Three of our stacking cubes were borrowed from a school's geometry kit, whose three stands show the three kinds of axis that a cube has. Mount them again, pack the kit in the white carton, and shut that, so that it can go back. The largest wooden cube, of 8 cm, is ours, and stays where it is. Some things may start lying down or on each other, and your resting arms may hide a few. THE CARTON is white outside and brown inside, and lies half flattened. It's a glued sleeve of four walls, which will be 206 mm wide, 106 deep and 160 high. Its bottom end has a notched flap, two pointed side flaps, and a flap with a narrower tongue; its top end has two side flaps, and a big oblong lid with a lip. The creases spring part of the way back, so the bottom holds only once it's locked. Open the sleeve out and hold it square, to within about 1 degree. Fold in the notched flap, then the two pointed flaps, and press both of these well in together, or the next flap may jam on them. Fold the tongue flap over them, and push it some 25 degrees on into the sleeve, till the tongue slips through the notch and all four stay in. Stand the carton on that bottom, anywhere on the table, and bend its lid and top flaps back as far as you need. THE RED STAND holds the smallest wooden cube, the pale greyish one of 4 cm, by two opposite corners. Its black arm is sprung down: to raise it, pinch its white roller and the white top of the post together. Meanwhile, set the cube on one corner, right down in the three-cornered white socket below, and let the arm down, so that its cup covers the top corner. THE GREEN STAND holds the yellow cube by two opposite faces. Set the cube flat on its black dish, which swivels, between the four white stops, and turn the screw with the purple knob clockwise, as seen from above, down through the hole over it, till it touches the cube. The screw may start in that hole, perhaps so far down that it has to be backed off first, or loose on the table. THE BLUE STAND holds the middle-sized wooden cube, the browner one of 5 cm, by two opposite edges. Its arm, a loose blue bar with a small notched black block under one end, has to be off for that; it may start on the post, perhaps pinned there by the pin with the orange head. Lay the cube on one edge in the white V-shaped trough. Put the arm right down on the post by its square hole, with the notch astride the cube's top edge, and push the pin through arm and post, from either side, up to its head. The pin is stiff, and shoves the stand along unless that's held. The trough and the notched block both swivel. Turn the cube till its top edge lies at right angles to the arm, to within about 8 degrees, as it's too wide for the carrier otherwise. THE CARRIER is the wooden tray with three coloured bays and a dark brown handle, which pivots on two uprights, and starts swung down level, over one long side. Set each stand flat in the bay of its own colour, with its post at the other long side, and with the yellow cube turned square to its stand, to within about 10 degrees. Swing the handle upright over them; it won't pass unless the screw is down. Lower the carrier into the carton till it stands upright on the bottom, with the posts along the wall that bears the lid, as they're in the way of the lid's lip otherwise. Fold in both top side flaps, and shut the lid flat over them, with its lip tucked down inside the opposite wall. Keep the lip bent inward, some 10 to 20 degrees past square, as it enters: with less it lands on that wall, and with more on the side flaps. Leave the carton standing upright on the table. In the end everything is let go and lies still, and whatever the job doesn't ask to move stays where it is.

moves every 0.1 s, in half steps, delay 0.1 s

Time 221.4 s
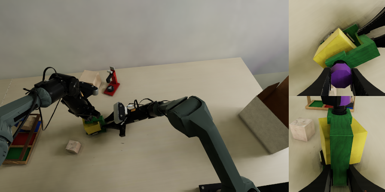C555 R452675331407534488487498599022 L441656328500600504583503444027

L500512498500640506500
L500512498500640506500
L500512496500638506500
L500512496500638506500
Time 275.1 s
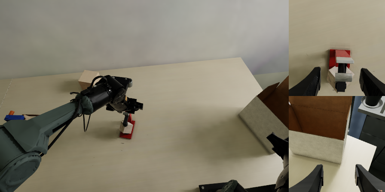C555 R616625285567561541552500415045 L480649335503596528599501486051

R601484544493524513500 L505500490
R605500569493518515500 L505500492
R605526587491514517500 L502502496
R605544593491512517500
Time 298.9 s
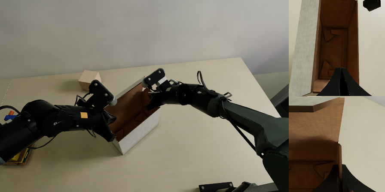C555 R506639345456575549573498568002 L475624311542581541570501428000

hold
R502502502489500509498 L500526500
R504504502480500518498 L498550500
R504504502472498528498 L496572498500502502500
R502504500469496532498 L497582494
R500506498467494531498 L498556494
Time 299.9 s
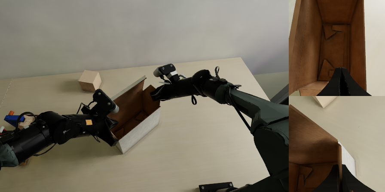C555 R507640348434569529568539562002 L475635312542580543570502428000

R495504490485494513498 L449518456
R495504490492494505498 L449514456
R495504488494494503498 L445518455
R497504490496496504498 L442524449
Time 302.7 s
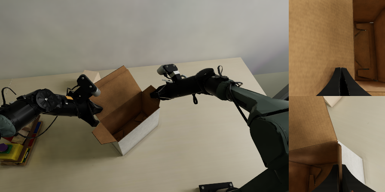C555 R507640347429566524564547560002 L458636327543581540568500427000

L484516519
L484518519
L484518519
L483520517
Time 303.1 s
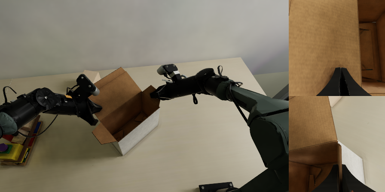C555 R507640347429566524564547560002 L457638329543581540568500426000

L483522515
L485520511
L490518505
L492514501
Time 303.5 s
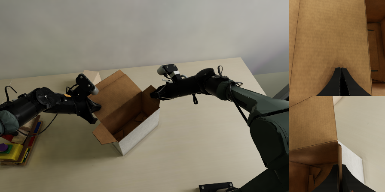C555 R507640347429566524564547561002 L456639331543580541568501427000

L492512501
L492512501
L492512499
L494510500
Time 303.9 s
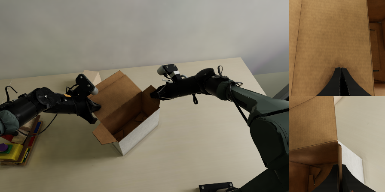C555 R507640347429566524564547561002 L455640331543580541568501427000

L498506498
L500504498
hold
hold
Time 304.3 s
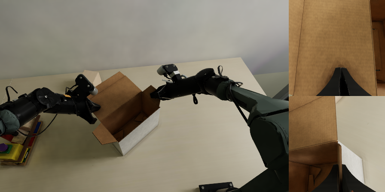C555 R507640347429566524564547561002 L455640331542581541569501427000

hold
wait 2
R500500500500500500528 L507470468
R500500500500500500528 L513438439
R498498502500500502518 L495436435498492506532
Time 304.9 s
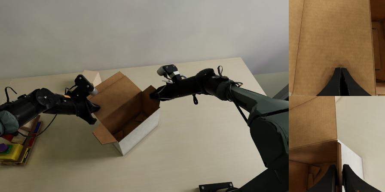C555 R507641346430568523564546562027 L455638328541581542570501429000

R496492506 L478448446497486510532
R522458498 L431492480497470516522
R547424490 L395528505494460522500
R556406473498502496500 L374544516496454526500
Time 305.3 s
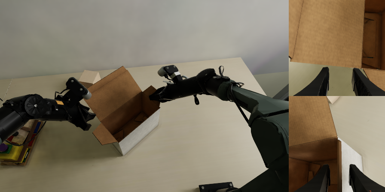C555 R509639345429567522563546562029 L449636322532585541576503435031

R554404458499502490500 L366542523498452526500
R528434424496504470500 L368540519500454526500
R506458396498506456500 L370536513502456524500
R507476392506514450500 L375532506504460522500
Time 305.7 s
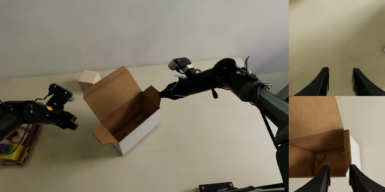C555 R516625334439576522569538561029 L424646323504591541591514460031

R520486399516522451500 L377528502504462522500
R537502413528528456500 L386526497504464520500
R546512426537532459500 L390522493504466520500
R541510443550526478500 L399522488507468519500
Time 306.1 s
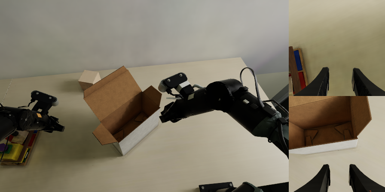C555 R519625316463587531580514558029 L407653321486591539595524478031

R532502456559520493500 L403520486507470517500
R505486462565502517500 L411518483507474515500
R483476460565488535500 L417518481507476513500
R459472442556468553500 L448506492507486509500
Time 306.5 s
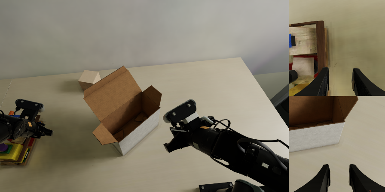C555 R525627305469572562584490553029 L390659315470589534594533496031

R442474423547454562500 L476496504508494505500
R453478442528464546500 L493488511506498502500
R468482469512480529500 L499488514506500500500
R483484491503492512500 L499488512
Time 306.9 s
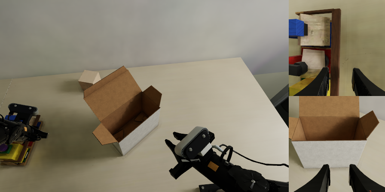C555 R519625297443549566575497566029 L387660314468588534594535499031

R488490495502496506500 L499486512506502500500
R492492495502496506500 L499488512
R494492498 L499488512
R494496496 L499488510
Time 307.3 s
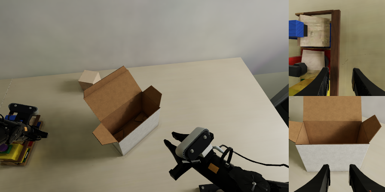C555 R518624296440546566574498568029 L387660314468588535594534499031

R496496498 L499490508
R498498500 L500494504
hold
hold
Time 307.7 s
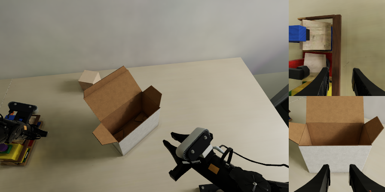C555 R517623296439545565573499568029 L387659315468588536594535498031

hold
hold
L491518507
L481536514500498500500
L474552520
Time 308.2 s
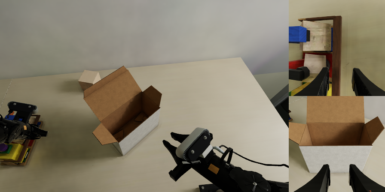C555 R517623296439545565573499569029 L386661316468587537594534500031

L472558520
L483540515
L491522507
L498510502498498502495
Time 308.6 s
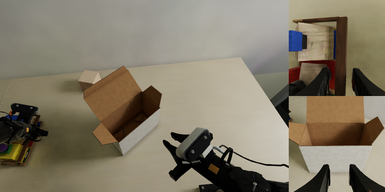C555 R517623296439545565573499568029 L382667319468587537594535500031

L498508500498498500495
L498508498496498500495
L498508496496500502495
L500508496496500502495
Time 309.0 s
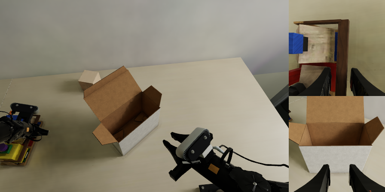C555 R517623296439545565573499568029 L382667320468587537594534501026

L498506494496500500495
L498504494498500500495
L498502496498500502495
L500502498498500500495
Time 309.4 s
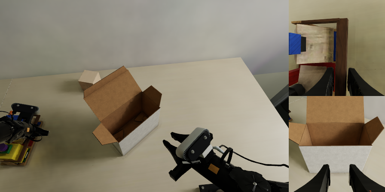C555 R517623296439545565573499568029 L382668319468587536594535500018

L500502496500498500495
L500500498500500500495
L500500498500500500495
L500500498500500500495
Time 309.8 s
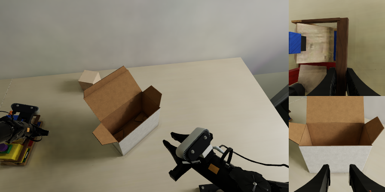C555 R517623296439545565573499568029 L382668319468587536594535501014

L500500498500500500495
L500500498500500500508
hold
hold
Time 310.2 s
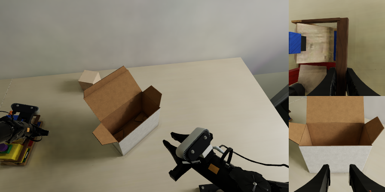C555 R517623296439545565573499568029 L382668319467587536594535501014

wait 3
L500486500504502496500
L500472500511504491500
L496458502515506487500
L491448507521504486500
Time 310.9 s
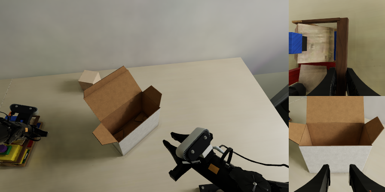C555 R517623296439545565573499568029 L382666317472588537595531500014

L487444513525504486500
L483446515525504488500
L477448514525504488500
L471450514525504488500
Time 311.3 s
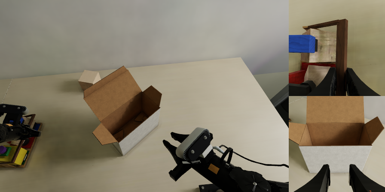C555 R517623296439545565573499568029 L381660317481587546598521500014

L463450515525504488500
L457452515525502486500
L451456514527502486500
L449460516525502488500
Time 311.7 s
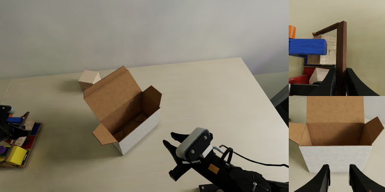C555 R517623296439545565573499568029 L376655317491582556599510501012

L457470515523502492500
L465482513517502491500
L471488512513502493500
L473490512512502495500
